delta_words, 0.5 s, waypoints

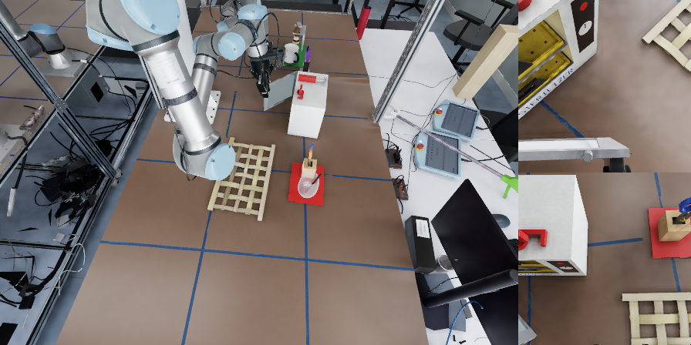R 41 714 906, 21 98 -5, -19 -1 -98, 39. L 31 826 1112, 9 97 -24, -82 -7 -57, 14. Camera 1014, 1 82 57, 100 -1 0

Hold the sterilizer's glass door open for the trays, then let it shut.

R left 67 up 1 near 74 tipaway 3 tipleft 12 open 1 L right 83 up 1 near 82 ccw 34 close 14
